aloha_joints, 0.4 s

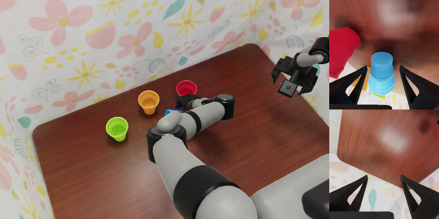R joints -83 79 -97 -101 -11 -16 -56, 317 -349 191, -2 0 -100, 87 49 -2, 82. L joints -51 -5 -90 -69 -9 74 -41, 445 -29 37, 31 28 -91, -95 14 -28, 80. Camera 24 261 969, 45 -23 -87, -46 -89 0
[-0.890, -0.090, -1.577, -1.203, -0.156, 1.290, -0.715, 0.89, -1.456, 1.376, -1.696, -1.759, -0.188, -0.275, -0.983, 0.91]

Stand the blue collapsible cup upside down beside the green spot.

[-0.878, -0.086, -1.582, -1.196, -0.168, 1.287, -0.705, 0.90, -1.456, 1.376, -1.696, -1.759, -0.188, -0.275, -0.983, 0.90]
